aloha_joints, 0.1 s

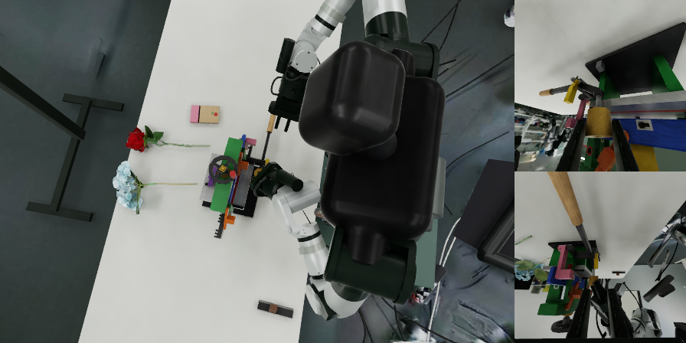R joints -34 -87 66 -122 -112 17 10, 202 -171 189, 8 68 -72, -100 9 -3, 21. L joints -11 21 -48 -125 -6 68 -119, 240 -5 156, 48 -37 -80, 49 86 -10, 34. Camera 198 234 1250, 5 -22 -97, -98 -22 0
[-0.198, 0.372, -0.835, -2.175, -0.110, 1.182, -2.085, 0.39, -0.601, -1.521, 1.159, -2.133, -1.962, 0.289, 0.183, 0.24]

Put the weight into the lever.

[-0.238, 0.366, -0.819, -2.167, -0.040, 1.239, -2.065, 0.00, -0.601, -1.521, 1.159, -2.133, -1.962, 0.289, 0.183, 0.24]
